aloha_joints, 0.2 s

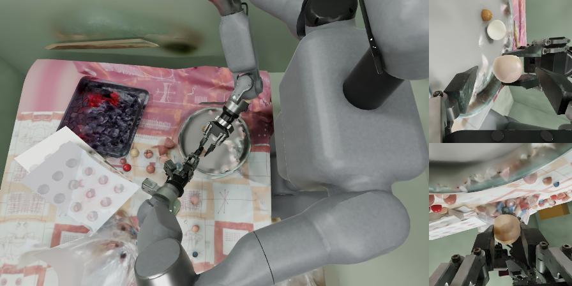R joints -170 -43 59 116 -126 -39 -41, 302 -38 127, 58 70 -42, -73 67 12, 32. L joints -30 -73 124 -80 -132 24 49, 312 -25 131, -43 -75 -50, -25 -44 86, 68. Camera 261 208 1064, 0 -29 -96, -100 1 0
[-0.520, -1.282, 2.158, -1.388, -2.302, 0.423, 0.849, 0.77, -2.975, -0.743, 1.030, 2.017, -2.203, -0.684, -0.719, 0.36]

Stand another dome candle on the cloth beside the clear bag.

[-0.517, -1.285, 2.156, -1.388, -2.305, 0.418, 0.844, 0.78, -2.975, -0.743, 1.030, 2.017, -2.203, -0.684, -0.719, 0.00]
